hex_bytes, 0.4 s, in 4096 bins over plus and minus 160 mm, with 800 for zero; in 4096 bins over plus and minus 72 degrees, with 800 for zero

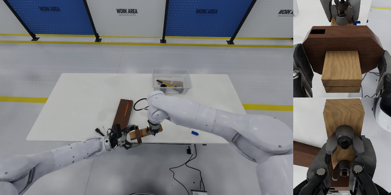R 27 670 238, -7 100 -2, 27 0 -96, 37. L -51 686 213, 96 -2 27, 27 -1 -96, 96. Camera 808, -1 83 56, 100 1 0

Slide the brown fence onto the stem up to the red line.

800800800800800800FFF7F780186280080080089E
